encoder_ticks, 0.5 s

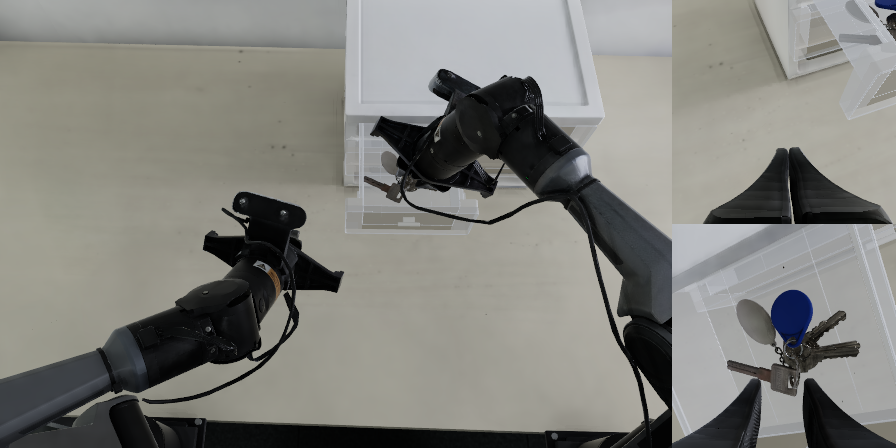R joints 35 103 -93 5 64 54, 346 -38 213, 23 25 -94, -34 -88 -32, 22. L joints -57 67 -41 46 41 -68, 247 118 207, 68 -18 -71, -27 -96 -2, 0. Camera -49 46 897, 42 2 -91, 4 -100 -1
2442,3220,994,2107,2777,2661,22,1403,2811,1583,2575,2517,1280,0

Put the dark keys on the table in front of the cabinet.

2425,3255,990,2140,2789,2590,22,1403,2811,1583,2575,2517,1280,0
